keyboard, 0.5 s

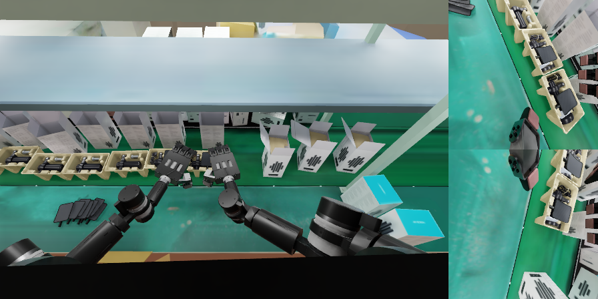R -40 844 489, -83 47 30, 51 40 76, 117, tips -37 84 167, 68 210 227, 65 238 202, 65 257 170. L -189 845 491, 75 62 21, 45 -24 -86, 117, tips -33 -91 164, 54 -218 212, 48 -244 186, 48 -262 154. Base. Camera 1040, 1 79 61, 100 -1 0

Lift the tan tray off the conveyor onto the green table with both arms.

B 24 3 -0.1
